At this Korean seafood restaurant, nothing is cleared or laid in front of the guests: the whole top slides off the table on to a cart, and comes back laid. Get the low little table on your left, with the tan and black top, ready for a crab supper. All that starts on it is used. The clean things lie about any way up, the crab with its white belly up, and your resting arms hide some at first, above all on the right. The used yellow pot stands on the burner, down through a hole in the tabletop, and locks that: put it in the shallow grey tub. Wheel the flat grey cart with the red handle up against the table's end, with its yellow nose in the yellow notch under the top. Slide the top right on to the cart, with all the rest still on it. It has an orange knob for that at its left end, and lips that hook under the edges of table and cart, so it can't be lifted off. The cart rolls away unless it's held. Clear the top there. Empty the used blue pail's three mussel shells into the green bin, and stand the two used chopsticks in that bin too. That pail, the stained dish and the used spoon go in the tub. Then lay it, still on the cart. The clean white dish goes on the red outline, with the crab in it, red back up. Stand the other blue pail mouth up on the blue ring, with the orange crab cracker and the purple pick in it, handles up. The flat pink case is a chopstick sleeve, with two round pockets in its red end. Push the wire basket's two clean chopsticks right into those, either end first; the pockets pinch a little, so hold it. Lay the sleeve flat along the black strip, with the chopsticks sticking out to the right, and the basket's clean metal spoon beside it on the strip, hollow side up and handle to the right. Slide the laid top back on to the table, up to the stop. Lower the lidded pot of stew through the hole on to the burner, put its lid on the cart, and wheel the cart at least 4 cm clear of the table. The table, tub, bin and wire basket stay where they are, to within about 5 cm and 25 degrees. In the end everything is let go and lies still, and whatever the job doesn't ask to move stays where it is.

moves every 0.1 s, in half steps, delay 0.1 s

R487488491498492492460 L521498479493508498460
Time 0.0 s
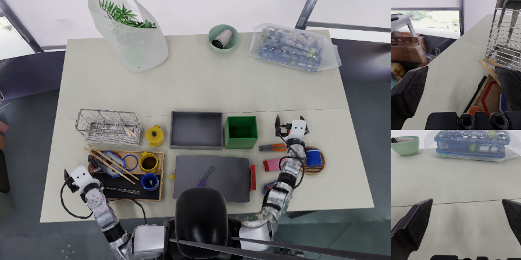C569 R587763367506524597600499494083e563741281 L395753317442526577581509558082e445752243

R474478483496482487460 L541494456486518496460
R467470479495478483472 L555488446486524494473
R460462477494472481491 L564486456483528492492
R454458470494470479500 L573486464483530491500
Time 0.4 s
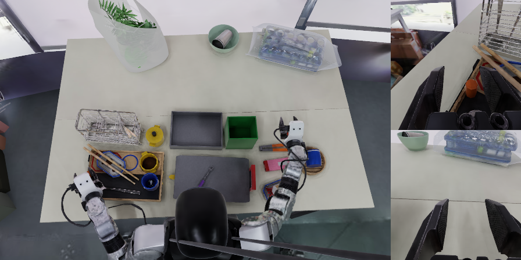C569 R583759363497527596599489506041e565742276 L403752309452535580587512547041e444750236

R464468477495478485500 L554492478485522492500
R460466477495476485500 L557494487483524492500
R458464471494472481500 L566500491479528492500
R454458464493468477500 L578504489474534489500
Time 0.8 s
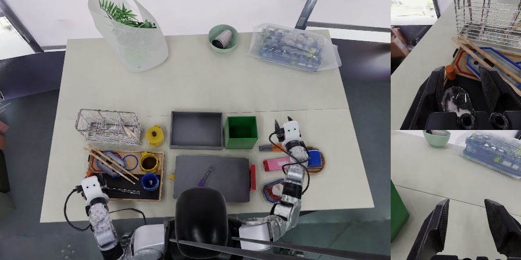C569 R576752358485531594594476523041e570741271 L414751307468545583595512530041e442746233

R449456463493466477500 L582508488471534488500e461470503
R451456462491466476500 L581508491471534488500e457472517
R453458460491468476500 L586508493471536488500
R455460459491468478500 L582508503471534488500
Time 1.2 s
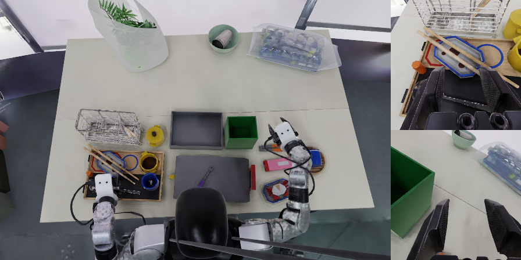C569 R566744352470539587581463545041e575736267 L429751306489559580599509507041e434741236

R457460461491468478500 L581512512469534488500
R476472474494480485500 L556514506476524488500
R481476478495484489500 L552512522481520485500e461444518
R479474477496484487500 L552506543483518486500e459432537
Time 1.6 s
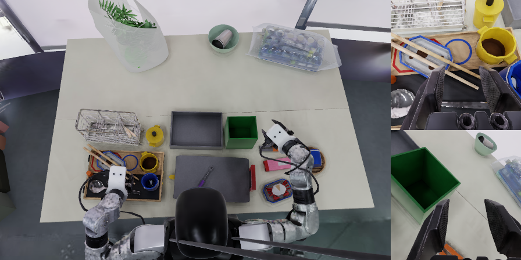C569 R559739346461547579567457560041e579729267 L440752308505570571599506488041e427735244

R479468477495482485500 L553504551481520487500
R471466471495478483500 L532506530488508487500
R466462468494474479500 L509506510493500492500
R460464464493470477500 L499502502496496495500e496480493
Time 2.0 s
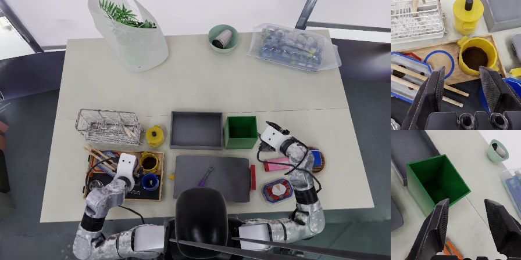C569 R552733341455555570550451571041e580723267 L447752314514575564598501478041e422726250

R462468463493470477500 L495498504e493478492
R462478463491470478500 L495496506
R460484464491470476500 L496492507
R460492464491470476500 L493494506
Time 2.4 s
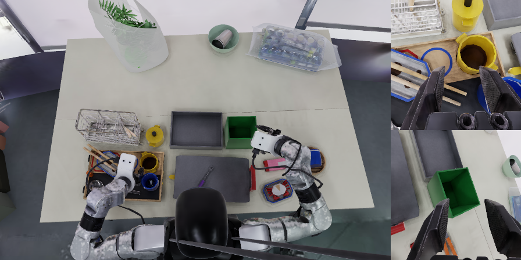C569 R543728334451566557525447581041e581715269 L447753314514576564598499479041e422724249

R460502464491470476500 L495496504
R463510465491470478500
R463516465491470476500 Le497482490
R463524465491470476500 Le497482490
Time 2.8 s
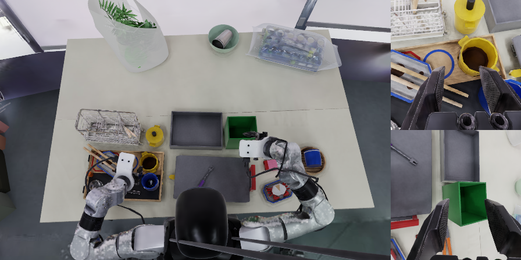C569 R534729327451576543498450586041e581710273 L447752314514576564598499480041e422724249

R463528467490472474500
R464534469492472473500
R464536469492472473500
R464540471490472474500
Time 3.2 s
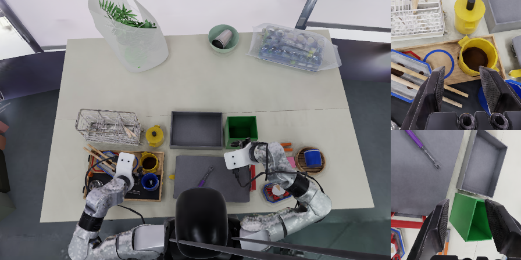C569 R525734319457586529469456585041e578708279 L447752315514575564598499480041e421722248

R464538471492474473500
R463538473492474473500e468490547
R463536473492474473500e464484548 Le498486492
R462538472490474474500 Le498484492
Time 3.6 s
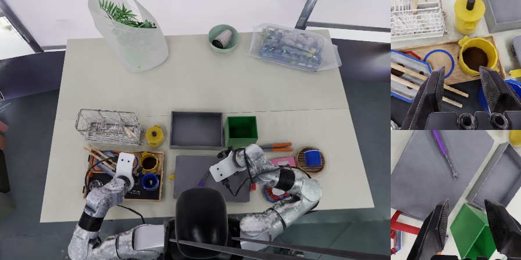C569 R517740312467593517445467577041e572707288 L447752314514576564598499480041e421722248

R462540470490474474500
R461536474492474473500
R460534477495474475500e435480547
R463530480495476476500e434474538
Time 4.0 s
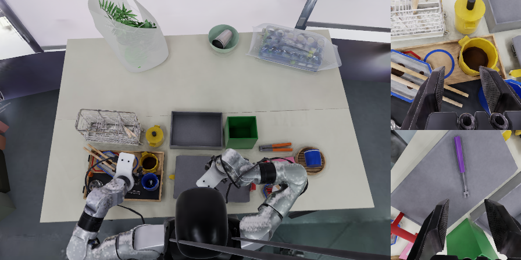C569 R510746305481598506424481563041e562705297 L447752315514575564598499480041e421720248

R470528482494482479500
R472526483493486483500
R480512497498494492500
R482506501498496494500e471480509
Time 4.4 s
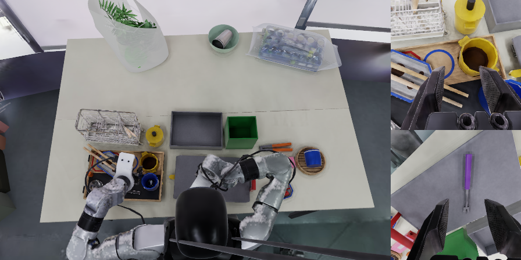C569 R505751300493600500415494553041e552702302 L447752315514575564598499480041e421720248

R480504502501496496500e471476507
R479508494498494494500 Le498488494
R482510495497496497500 Le498486494
R481504499499496496500
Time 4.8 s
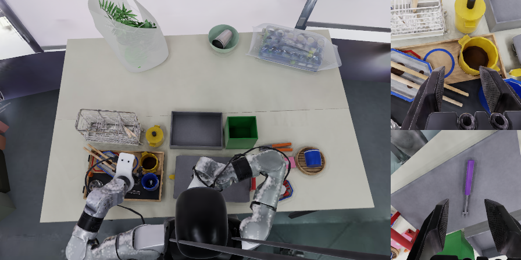C569 R504753299498600500413499548041e547700303 L446752314514576564598499480041e421719248

R480502502499496498500
R477502501499494498500e471484502
R482500503e479482500
R487498504
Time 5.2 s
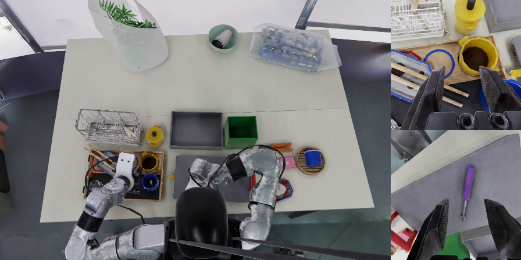C569 R502754298502600499410502544041e544699303 L447752315514575564598499480041e421718247

R489498505
R487496506
R488496508
R488494508
